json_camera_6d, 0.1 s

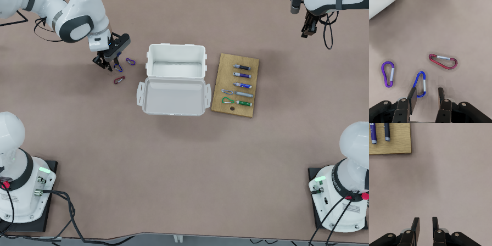R 451 -340 1210, 0 41 91, 20 -89 40, 23. L -288 -233 1303, 6 49 87, -61 71 -35, 37. Camera 1123, 1 -41 -91
{"right": {"position": [0.451, -0.340, 1.210], "rotation": [-0.979, -0.185, 0.082, 0.203, -0.892, 0.403], "gripper": 0.023}, "left": {"position": [-0.288, -0.233, 1.303], "rotation": [0.788, 0.512, -0.340, -0.612, 0.707, -0.354], "gripper": 0.037}}

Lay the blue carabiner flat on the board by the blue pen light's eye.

{"right": {"position": [0.452, -0.340, 1.210], "rotation": [-0.979, -0.185, 0.083, 0.203, -0.893, 0.402], "gripper": 0.023}, "left": {"position": [-0.277, -0.239, 1.309], "rotation": [0.794, 0.509, -0.332, -0.604, 0.725, -0.332], "gripper": 0.037}}
